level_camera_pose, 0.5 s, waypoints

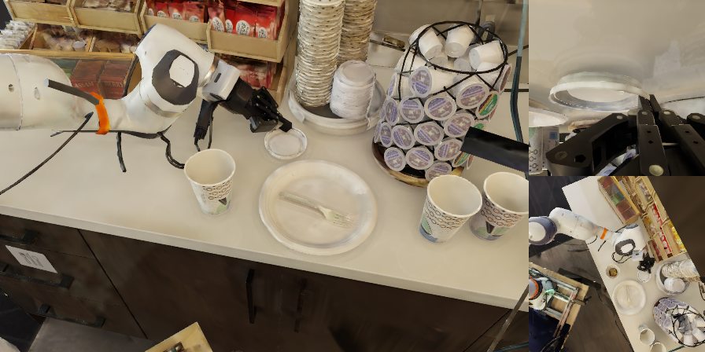R 42 667 695, 79 62 -6, 7 1 100, 4. Camera 691, -1 77 63, 100 1 0
R510667424579562494507501600004

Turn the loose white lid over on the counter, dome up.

R492659414582555486475557578000
